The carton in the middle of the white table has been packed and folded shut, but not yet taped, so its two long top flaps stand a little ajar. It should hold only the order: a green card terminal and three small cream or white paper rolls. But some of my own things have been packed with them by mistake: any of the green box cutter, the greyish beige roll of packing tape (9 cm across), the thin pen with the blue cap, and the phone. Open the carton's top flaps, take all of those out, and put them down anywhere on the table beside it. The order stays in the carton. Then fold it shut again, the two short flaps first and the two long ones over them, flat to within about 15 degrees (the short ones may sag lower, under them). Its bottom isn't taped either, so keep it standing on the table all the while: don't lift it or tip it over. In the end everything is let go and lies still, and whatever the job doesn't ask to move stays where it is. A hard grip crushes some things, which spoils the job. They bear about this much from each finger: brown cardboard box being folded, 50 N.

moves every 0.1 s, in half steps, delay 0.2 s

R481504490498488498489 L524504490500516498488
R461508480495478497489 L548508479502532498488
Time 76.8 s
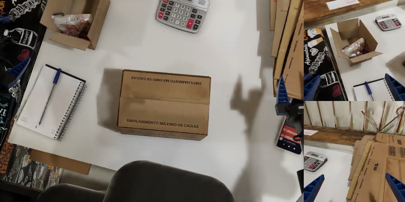C579 R590722306494528596600497507101e557717187 L413722324549555568581499442101e390700217

R443514466491466496474 L577510468501550496474
R427516459489456496479e562470459 L595514458501562496479e470474542
R426520455488454494470e565468469 L597514459501566496470e467466555
R422524454487454495479 L595518456499566496479
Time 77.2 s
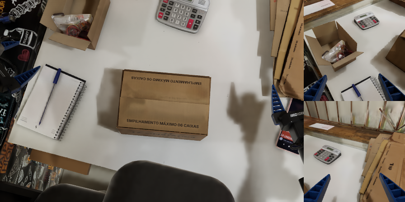C579 R580723302476531592596496527076e562715184 L425724318567553551561499421076e388700222

R422518456489454496470 L597514457501568494471
R424516456488452494480 L597512459503568493480e499482595
R425516458488452494471 L597512459503568495470e507478601
R423514460490454494479 L595516456502568498478
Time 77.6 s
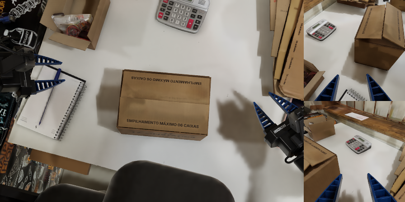C579 R564727292448540575581497558037e573710181 L445727309586550513516498401038e386696236

R435512468493462495478e552470511 L582510465501556496477
R449508473493470497487e555466506 L564506473500542498487
R476510483495484497500 L531504485500522500500
R493504495 L509500496500506500500
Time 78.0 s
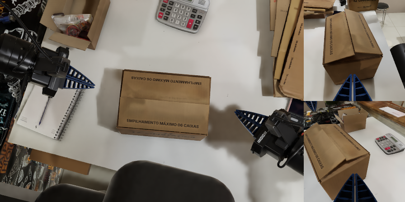C579 R548730283428546552558500581000e582705184 L465730300584547473469500405000e389692255

hold
hold
hold
L513516493499500496500
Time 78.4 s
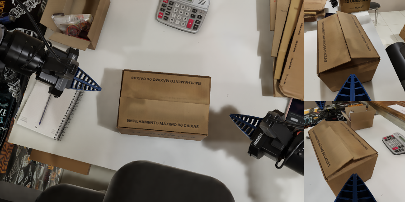C579 R548730283427547550557500582000e585703184 L466730299583547470466500406000e391691258

L526534486499500494500
Re518484496 L538546477496500493500
Re523480495 L544548476496500491500e509512496
R501504496 L540534479496500493500e498498502
L531518483
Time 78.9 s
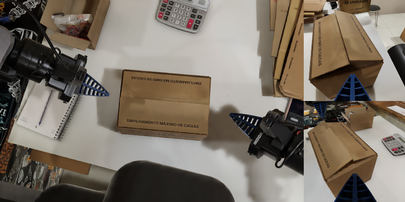C579 R548730283427547550557500582000e586702184 L473738296586541470467501406000e393695257

R482512504501500504500 L532506489
R466526506504500507500 L534506488
R452536507504500509500 L528484487e489482507
R451540509504500509500e475518499 L520460489e477468507
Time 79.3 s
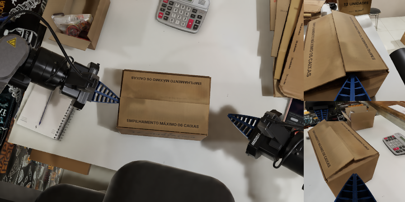C579 R545732283427546550556500583000e585703184 L479741293586541470467500406000e393694257

R460532513503500505500e485512507 L505450468
R473524514 L500448445
R480518519 L492464428
R480518519 L492476422
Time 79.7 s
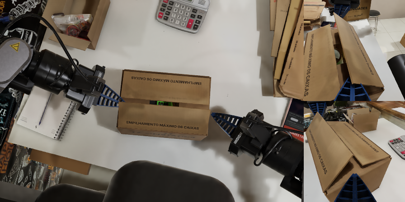C579 R537739285425541552556500583000e580707184 L482733288586540470467500406000e388690256

R481512523 L492502420
R481506527 L492520422
R482502531 L492534436
R482498531 L495540450
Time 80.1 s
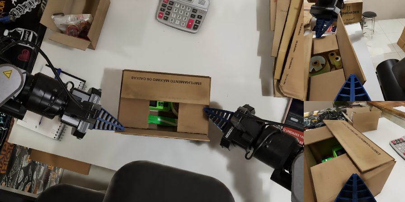C579 R533743290425541551556500583000e578709188 L481730273586540470466501406000e381686246

R489470533 L498526474
R497442533 L502506489
R502438547
R506446560
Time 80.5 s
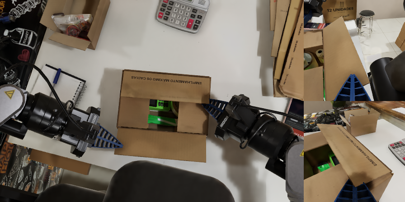C579 R530737297425541551557501582000e579709196 L480735264586541469466500406000e379686239

R508462572
R508476578
R506500579
R505516577
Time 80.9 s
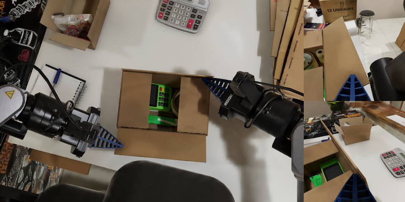C579 R531730308425541551557500583000e581708207 L480735264586541469466500406000e379686239

R506530560
R505534548
R504522526
R502504510
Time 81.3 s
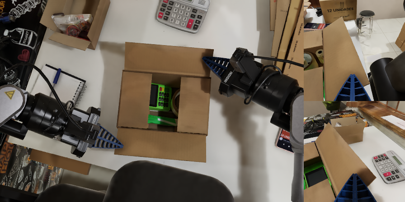C579 R532735322424541551556500583000e580707220 L480735264586540469466500406000e379687239

R505498503
R505500503
R505500503
R505500503
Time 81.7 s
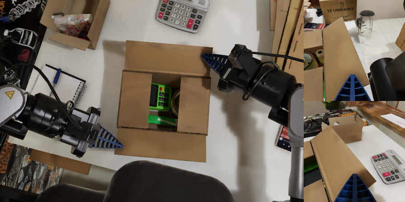C579 R532736324424541551556500583000e578707222 L480735264586540469466500406000e379687239

R504500501
hold
hold
hold
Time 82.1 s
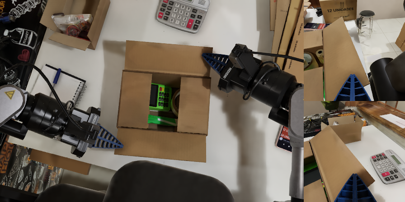C579 R532736324425541552556500583000e579706222 L480735264586540469466500406000e379686239

R505484487497494497500 L501484520501496506500
R508468472494490493500 L501466539503492512500
R535456447495482489500 L528472580509484521500
R561454425494476485500 L558490610509476529500
R588464418494478485500 L579504613510476526500
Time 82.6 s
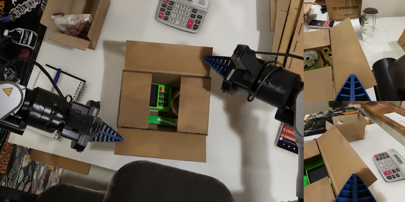C579 R534732319423545546551501586000e583703221 L481732271585546475473498404000e379684244

R594474417495478487500 L590514609510478524500
R596480419495478487500e569430468 L603536563507488515500
R593478421495480489500e567422468 L608552525505496505500e593566547
R574490436493486489500 L587558497e578564519
